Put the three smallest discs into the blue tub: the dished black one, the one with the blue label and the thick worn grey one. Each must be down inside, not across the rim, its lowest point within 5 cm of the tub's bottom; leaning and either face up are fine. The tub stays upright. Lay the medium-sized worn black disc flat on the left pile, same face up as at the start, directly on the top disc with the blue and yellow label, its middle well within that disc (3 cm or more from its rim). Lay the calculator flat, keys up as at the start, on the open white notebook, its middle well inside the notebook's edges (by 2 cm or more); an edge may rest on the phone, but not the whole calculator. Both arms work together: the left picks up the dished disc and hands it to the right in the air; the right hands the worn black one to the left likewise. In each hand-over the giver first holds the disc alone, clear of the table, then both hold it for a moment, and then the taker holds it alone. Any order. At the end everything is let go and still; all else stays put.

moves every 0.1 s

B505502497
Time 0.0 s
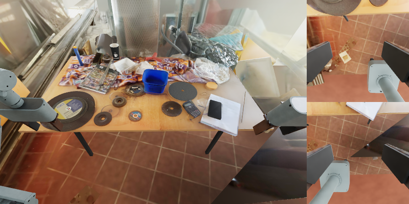C546 R604601320499597524600500502088e669571266 L397627336499599517600501501088e394618268 E500546

R500503497 L500497502 B510503497
R500503498 L500497502 B514504497
R500502499 L500498501 B517505497
B518506497
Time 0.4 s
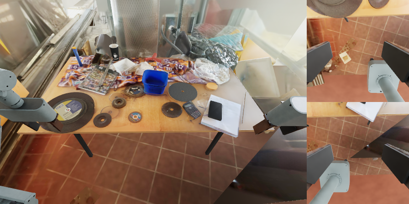C546 R600609323500597524600500501088e664579268 L393635340499599517600501500088e389625272 E500546

B518506496
B519506496
B519506496
B519506496
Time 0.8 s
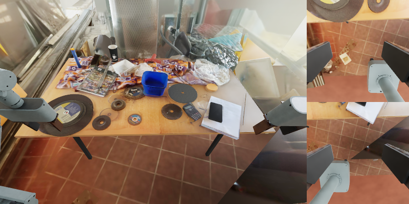C546 R603603319499597524600500501088e667573265 L395629336499599517600501501088e392619268 E500546

B519506496
B518506496
B518506497
B518506497
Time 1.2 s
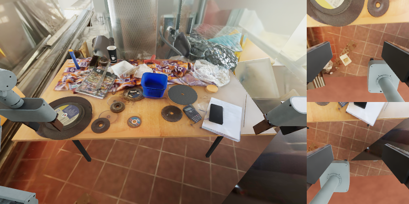C546 R606604319500597524600500500088e670575264 L399631338499599517600501500088e395621270 E500546

B519506497
B519506497
B519506496
B519506496
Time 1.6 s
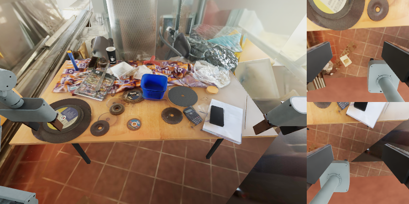C545 R600606322499597524600500502088e665576268 L393632337499599517600501502088e390623269 E500546

B518506496
B518506496
B518506496
B518506496
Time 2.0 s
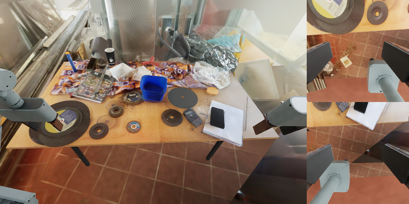C546 R603604321499597524600500501088e668575266 L396631338499599517600501501088e393621270 E500546

B519506496
B519506497
B519506497
B519506497
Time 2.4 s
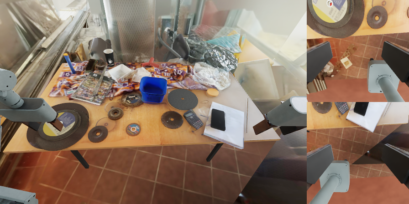C546 R601605320499597524600500502088e666575266 L394631335499599517600501501088e391621267 E500546

B518506496
B518506496
B518506496
B518506496
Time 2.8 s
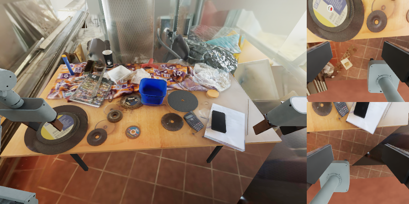C546 R600604317499597524600500501088e665574262 L393630334499599517600501501088e390620266 E500546

B519506496
B519506496
B519506496
B519506497
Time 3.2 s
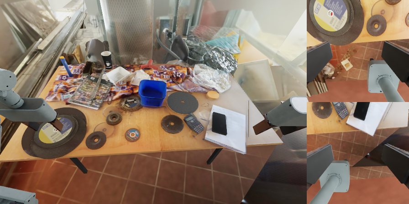C546 R602605313500597524600500500088e666575258 L395631331499599517600501500088e391622263 E500546

B518506497
B518506496
B518506496
B518506496
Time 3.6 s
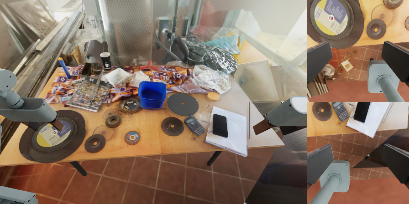C547 R603606318499597524600500501088e668577264 L396633335499599517600501501088e393623268 E500546

B519506496
B519506496
B519506497
B519506497
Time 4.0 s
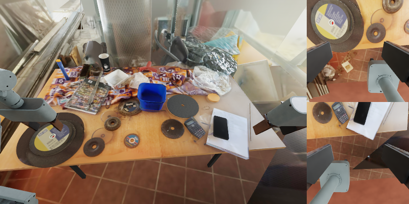C546 R603606320499597524600500501088e667576266 L395632337499599517600501501088e392622270 E500546

B518506497
B518506496
B518506496
B518506496
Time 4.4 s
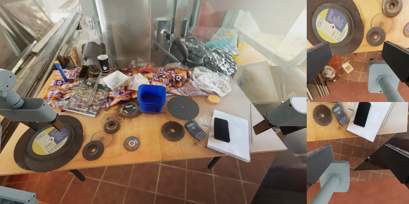C546 R600604325499597524600500501088e665574271 L393630342499599517600501501088e390621274 E500546

B519506496
B519506496
B519506496
B519506496
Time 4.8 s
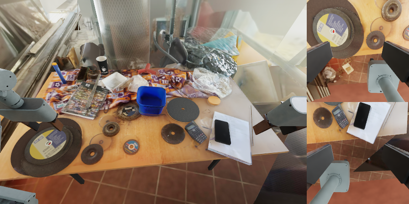C547 R601606325499597524600500502088e665576270 L393632341499599517600501501088e390623273 E500546

B518506497
B518506497
B518506496
B518506496
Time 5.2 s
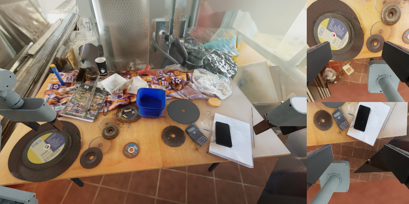C546 R602606319500597524600500501088e666576265 L395632336499599517600501500088e391622268 E500546

B518506496
B519506496
B519507497
B519507497
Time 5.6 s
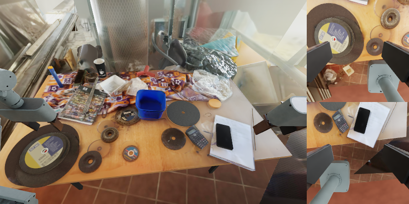C546 R604608320500597524600500501088e668578265 L396634338499599517600501500088e393624270 E500546

B519507497
B518506496
B518506496
B518506496
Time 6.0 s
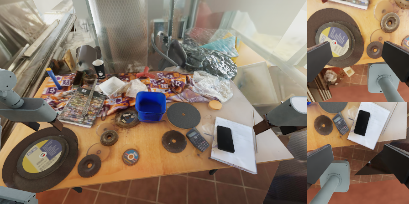C546 R599606319500597524600500501088e663577264 L391633336499599517600501500088e388623269 E500546

B518506496
B519506496
B519506497
B519506497
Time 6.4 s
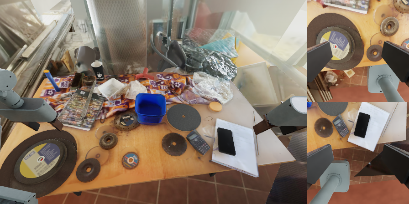C546 R604605320500597524600500500088e668575265 L397632338499599517600501500088e393622271 E500546

B518506496
B518506496
B518506496
B518506496
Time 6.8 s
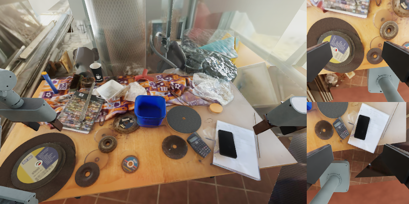C546 R602608318499597524600500501088e666578263 L394634335499599517600501501088e391624267 E500546

B519506496
B519506497
B519506497
B518506496
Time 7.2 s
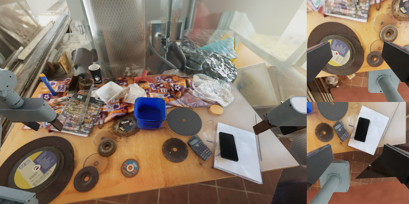C546 R601609318499597524600500501088e665579263 L394635335499599517600501501088e390625267 E500546

B518506496
B518506496
B518506496
B514505498
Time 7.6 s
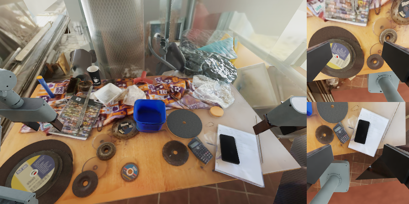C546 R602606320499597524600500502088e666576265 L394633335499599517600501501088e391623267 E500546

B509504499
B505502499
hold
hold
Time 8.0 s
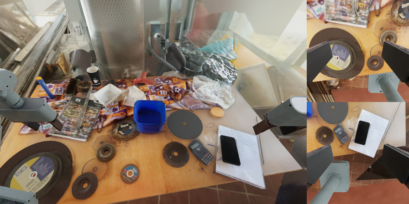C546 R601604314499597524600500502088e665574260 L393631330499599517600501501088e390621262 E500548

hold
hold
E500620
E500620
E500577
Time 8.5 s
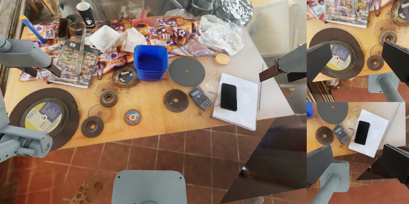C566 R599600317500597524600500500088e663570262 L392626336499599517600501500088e388616268 E500567

E500521
hold
hold
L511506499501507501460
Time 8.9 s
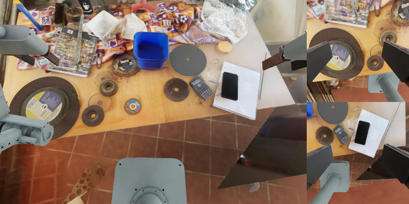C570 R602599317500597524600500500088e666569261 L396625337499598518600501497079e391616268 E500570

L521512498502513503460
L534520496503521505460
L543525496504527506460
L546528495504528506465
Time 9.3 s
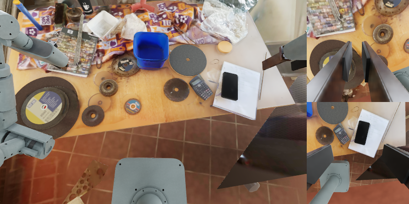C570 R602599317500597524600500500088e666569261 L415635336501597525591510460000e391621262 E500570

L544527494503528506485
L546528494503529506500
L546528495504528506500e500510485
L546528494504528507500e500508488
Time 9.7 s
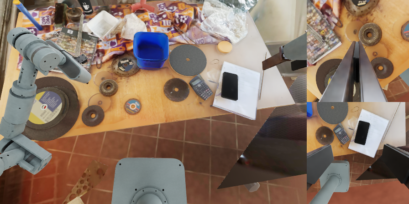C570 R602599317500597524600500500088e666569261 L432644334503595530569520430000e390625257 E500570

L547528494504529506500
L546527495504529506500
L545527495504528507500
L545527495504528507500
